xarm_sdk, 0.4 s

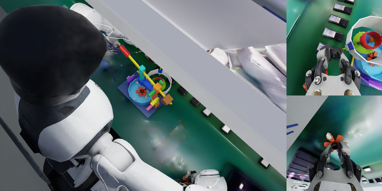R 179 -532 59, -10 8 -99, 63 78 0, 21. L 548 29 108, 23 -76 -61, -95 -31 2, 20. Camera 54 -318 1131, 24 25 -94, 71 -70 0
right.set_servo_cartesian([179.2, -532.2, 58.8, -179.8, -7.2, 140.9])
right.set_gripper_position(150)
left.set_servo_cartesian([548.5, 29.2, 108.3, 177.7, -52.6, -70.3])
left.set_gripper_position(143)

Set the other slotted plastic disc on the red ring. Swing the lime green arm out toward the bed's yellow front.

right.set_servo_cartesian([179.4, -532.3, 58.9, -179.8, -7.2, 140.9])
right.set_gripper_position(0)
left.set_servo_cartesian([552.5, 26.0, 107.8, 177.7, -52.6, -71.1])
left.set_gripper_position(0)
